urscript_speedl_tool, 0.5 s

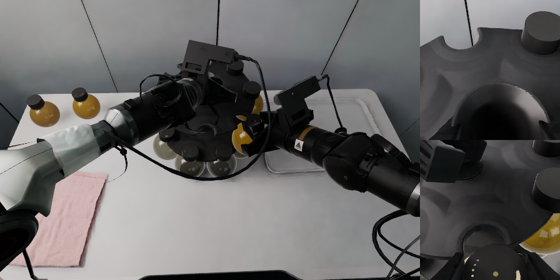R 105 444 338, -47 54 70, 84 1 55, 41. L -2 436 440, 23 58 78, 96 0 -28, 38. Camera 687, 2 84 55, 100 -2 0

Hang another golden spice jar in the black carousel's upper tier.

speedl(in_tool([0.017, -0.009, 0.036, 0.02, 0.00, 0.00]), a=5) # right
rq_move(163) # right
speedl(in_tool([0.000, 0.000, 0.000, 0.00, 0.00, 0.01]), a=5) # left
rq_move(164) # left
